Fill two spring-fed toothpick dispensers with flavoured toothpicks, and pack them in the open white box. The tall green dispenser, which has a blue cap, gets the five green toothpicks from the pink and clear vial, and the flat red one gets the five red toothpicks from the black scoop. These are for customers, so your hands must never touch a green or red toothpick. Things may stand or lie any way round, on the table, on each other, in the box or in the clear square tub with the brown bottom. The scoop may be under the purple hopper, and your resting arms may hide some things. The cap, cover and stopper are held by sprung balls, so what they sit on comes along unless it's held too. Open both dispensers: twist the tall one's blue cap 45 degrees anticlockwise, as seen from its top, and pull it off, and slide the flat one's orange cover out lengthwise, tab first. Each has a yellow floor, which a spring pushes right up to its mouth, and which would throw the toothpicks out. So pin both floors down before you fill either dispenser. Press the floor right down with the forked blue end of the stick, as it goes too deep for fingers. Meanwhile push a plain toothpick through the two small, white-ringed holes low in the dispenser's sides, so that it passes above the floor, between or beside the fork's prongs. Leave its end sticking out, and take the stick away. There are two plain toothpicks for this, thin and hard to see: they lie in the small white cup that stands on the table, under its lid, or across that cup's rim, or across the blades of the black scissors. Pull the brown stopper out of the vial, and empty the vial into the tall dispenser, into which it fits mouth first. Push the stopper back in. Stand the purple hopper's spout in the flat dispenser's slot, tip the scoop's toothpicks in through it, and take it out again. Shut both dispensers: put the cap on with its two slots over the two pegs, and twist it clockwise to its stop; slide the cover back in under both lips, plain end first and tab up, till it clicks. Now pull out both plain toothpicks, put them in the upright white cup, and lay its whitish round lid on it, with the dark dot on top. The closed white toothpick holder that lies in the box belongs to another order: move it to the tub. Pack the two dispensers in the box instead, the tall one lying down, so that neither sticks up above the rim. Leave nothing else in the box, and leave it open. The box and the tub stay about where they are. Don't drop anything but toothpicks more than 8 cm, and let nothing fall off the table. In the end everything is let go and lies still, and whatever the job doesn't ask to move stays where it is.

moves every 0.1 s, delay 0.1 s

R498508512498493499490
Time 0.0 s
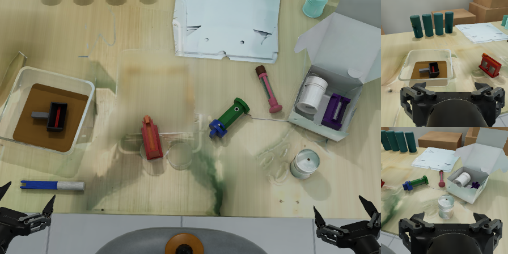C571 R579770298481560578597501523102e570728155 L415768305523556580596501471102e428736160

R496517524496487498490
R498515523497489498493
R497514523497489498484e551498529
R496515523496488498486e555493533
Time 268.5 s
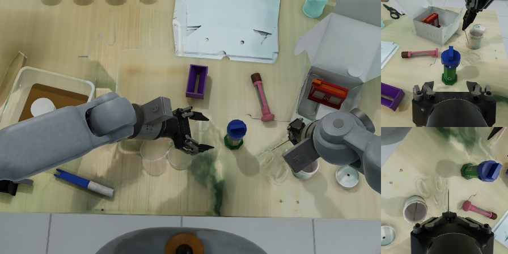C571 R561786337492595532440470574001e626676257 L511786341570571511516501401072e385701288

R504494492507492494499e506503484 L474476494
R504494491507492494499e506504483 L474477494
R503495490507491494499 L473479495e478492477
R503496490507491493499 L473481494e480494476
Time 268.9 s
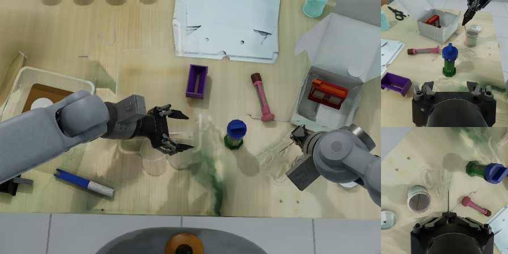C571 R564783335497590543428468562001e629676250 L496778339570571511515501401072e376696280

R503496491506492494499 L476484495
R505495491508491493499 L490490496
R507494490510489492499 L501493499
R506495486510488491499 L506494499
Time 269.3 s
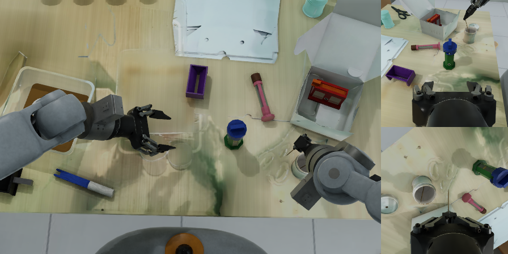C571 R568780333501583555417470546001e631677242 L491777338570571512516501401072e372694275

R506496487510488491499 L505495499
R505499487509489492499 L505495499
R506503487507490492499 L505495500
R503505488505493494499 L505495500
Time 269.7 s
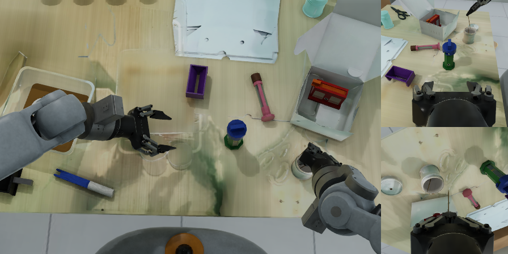C571 R571778331502575566408475531001e633678234 L491776338570571511516501401072e372694275

R502507490503495496499 L505495500
R501507492503495497499 L505495500
R502507493503495497499 L505495500
R503507493503496497499 L504496499
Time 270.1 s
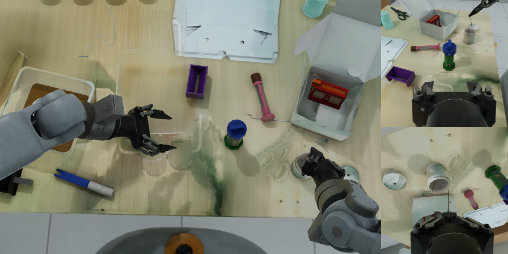C571 R572779329500570571405479521001e633679229 L492776338570570512515501401072e372694275

R504507494503496497499 L503498499
R503507494502497497499 L502499500
R502506495
R500504497
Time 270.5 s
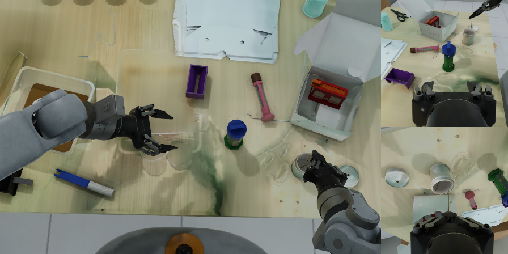C571 R573781328500568573403481518001e633679228 L492775338570570511515501401072e372694275

R500502498
R500502499
R500502499
R499502499
R499502498
R500502498
R500502498
R500502498
R499502499
R499502499
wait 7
R501510498498500501499
R501519497497500502499
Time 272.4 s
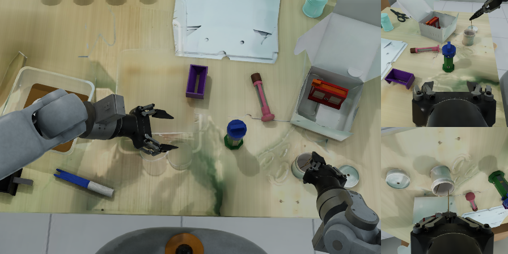C571 R572782327500569572404481518001e633679229 L492775338570570511515501401072e372694275

R501515498
R501514499
R499514500
R500516499
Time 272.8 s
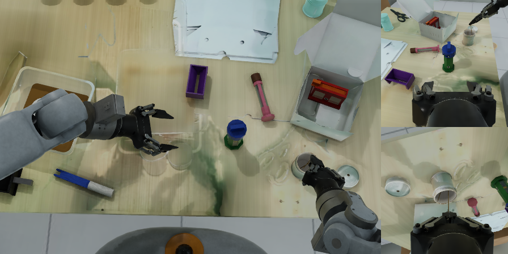C571 R573788327499570571404480518001e633680233 L492775338570570511515501401072e372694275

R499510499
R500508499
R499507500
R500508500
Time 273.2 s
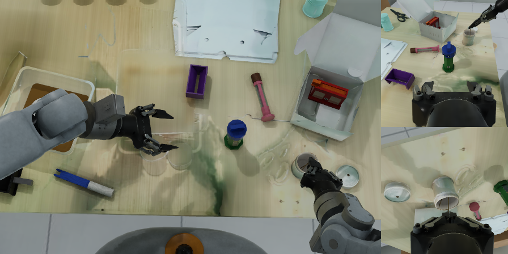C571 R573792327499570571404480518001e632680237 L492775338570570511515501401072e372694275

R500507500
R500507500
R499507500
R499507499
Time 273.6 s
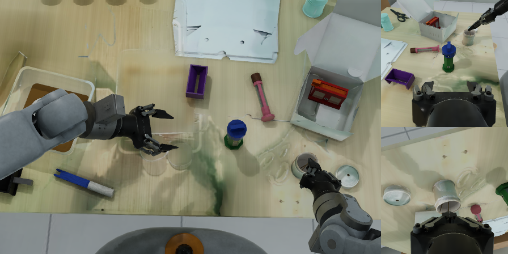C571 R573795327499570571404480518001e632681239 L492775338570570511515501401072e372694275

R499504499499500500514e500504498
R500501500499500500509e501503496
R500499501500500500506
hold
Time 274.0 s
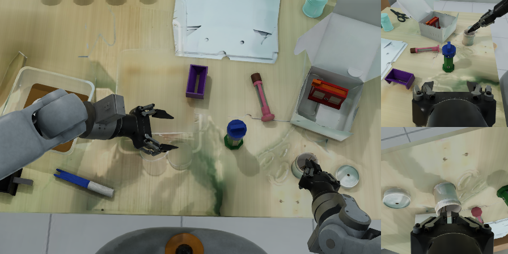C571 R573796327499571571404480519009e632682239 L492775338570570511515501401072e372694275

hold
hold
hold
hold
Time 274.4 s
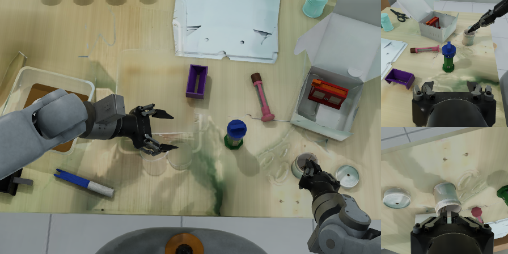C571 R573796327499571571404480519008e632681237 L492775338570570511515501401072e372694275

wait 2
R499481490
R499462480501500500500
R482468489507498499511
R466485501512495497511
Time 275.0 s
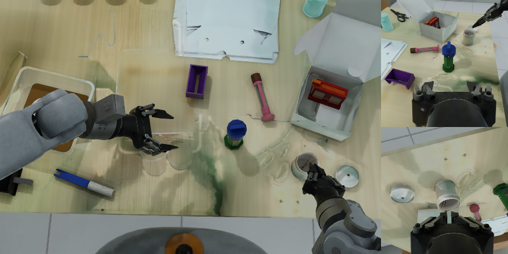C571 R570785324500565576403482515014e632681234 L492775338570570511515501401072e372694275

R469501498507495498508
R471509497506495498513e493519533
R468508504510495496512e488530540
R470511502508496497509
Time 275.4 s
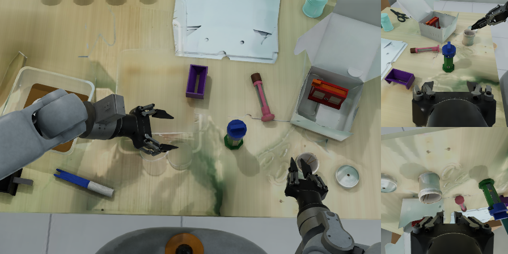C571 R559785326498555583401485507028e630687245 L492775338570570511515501401072e372694275

R470512501508496497514
R468510505510495496512
R470510503508495497508e487537512
R473510504508496497516e488541500
